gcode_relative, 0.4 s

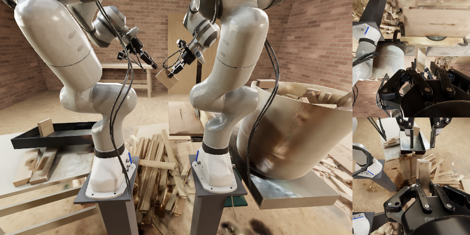R 368 -40 356, 0 70 -71, 100 0 -1, 24. L 365 46 403, 0 -71 -71, 100 0 0, 45. Camera -531 2 533, 89 -8 -45, -8 -100 3

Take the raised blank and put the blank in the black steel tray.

T1 G91 G1 X0.0 Y0.0 Z0.0 A0.0 B0.0 C0.0 S0.2
T2 G91 G1 X1.7 Y-8.3 Z-8.7 A-0.4 B0.4 C0.1 S45.0
